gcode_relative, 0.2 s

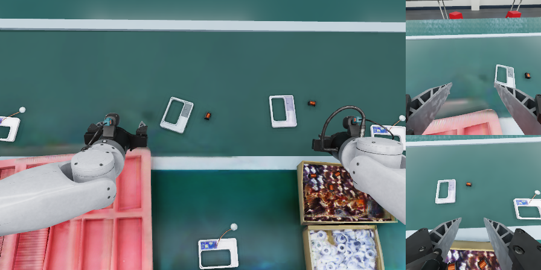R 460 -332 88, 50 -1 -87, -4 -100 -1, 43. L 487 186 99, 72 -1 -69, -3 -100 -1, 82. Camera 155 -13 966, 34 0 -94, 1 -100 0

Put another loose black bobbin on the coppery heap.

T1 G91 G1 X53.2 Y4.7 Z-17.2 A0.3 B0.2 C-2.1 S46.4
T2 G91 G1 X0.0 Y0.0 Z0.0 A0.0 B0.0 C0.0 S82.6
